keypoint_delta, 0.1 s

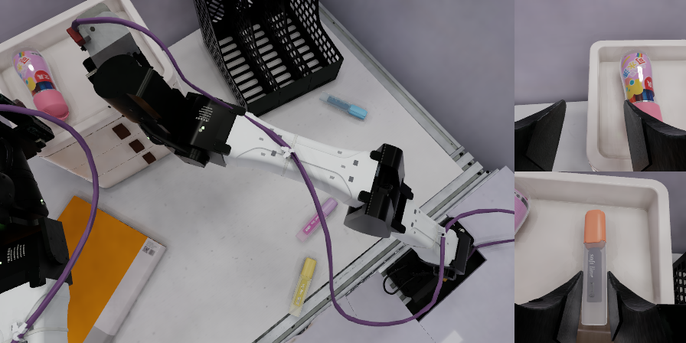R -237 482 316, -62 19 76, 78 0 63, 24. L -387 440 210, -54 6 84, 84 0 54, 62. Camera 753, -1 96 27, 100 1 0

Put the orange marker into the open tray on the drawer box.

R501496504523497520487498489 L500500500496500498504500502
